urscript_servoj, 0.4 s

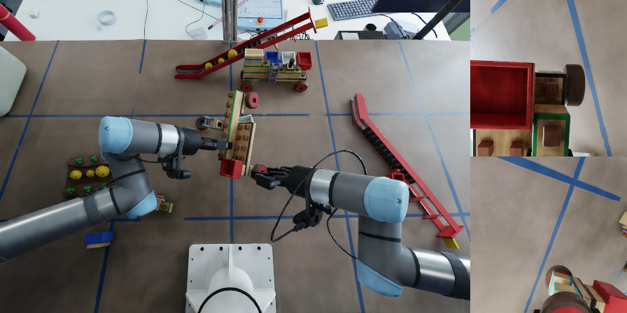R joints 14 -79 109 -33 83 -111, 319 -89 146, 35 63 -69, -32 78 54, 52. L joints -28 -121 -82 -162 -107 -251, 414 13 126, 16 -75 -64, 36 65 -67, 32. Camera 184 -5 699, 32 -2 -95, -3 -100 1
servoj([0.2397, -1.3799, 1.8977, -0.5759, 1.4507, -1.9428]) # right
rq_move(104) # right
servoj([-0.4932, -2.1123, -1.4387, -2.8324, -1.8642, -4.3868]) # left
rq_move(161) # left

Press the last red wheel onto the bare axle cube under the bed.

servoj([0.2371, -1.3745, 1.8912, -0.5727, 1.4483, -1.9396]) # right
rq_move(222) # right
servoj([-0.4932, -2.1123, -1.4387, -2.8309, -1.8655, -4.3868]) # left
rq_move(255) # left
